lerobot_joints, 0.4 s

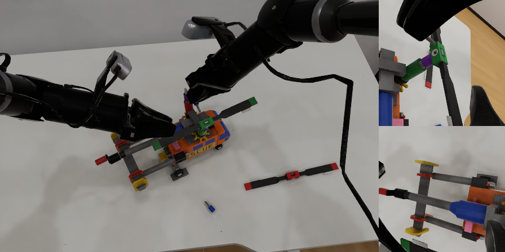R joints 21 124 -82 47 43 -38, 394 -31 200, 6 57 -82, 45 -75 -49, 8. L joints -13 124 -63 -83 67 108, 321 31 221, -11 -92 -38, -79 -15 59, 25. Camera 19 24 718, 51 -6 -86, -11 -99 0
{"right_j1.pos": 21.5, "right_j2.pos": 123.7, "right_j3.pos": -82.4, "right_j4.pos": 47.0, "right_j5.pos": 43.0, "right_j6.pos": -38.1, "right_grip.pos": 8, "left_j1.pos": -13.0, "left_j2.pos": 124.5, "left_j3.pos": -63.5, "left_j4.pos": -83.3, "left_j5.pos": 67.1, "left_j6.pos": 107.7, "left_grip.pos": 25}

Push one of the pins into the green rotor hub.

{"right_j1.pos": 21.8, "right_j2.pos": 123.7, "right_j3.pos": -79.2, "right_j4.pos": 49.6, "right_j5.pos": 39.4, "right_j6.pos": -41.4, "right_grip.pos": 0, "left_j1.pos": -13.0, "left_j2.pos": 124.5, "left_j3.pos": -63.5, "left_j4.pos": -83.3, "left_j5.pos": 67.1, "left_j6.pos": 107.7, "left_grip.pos": 25}
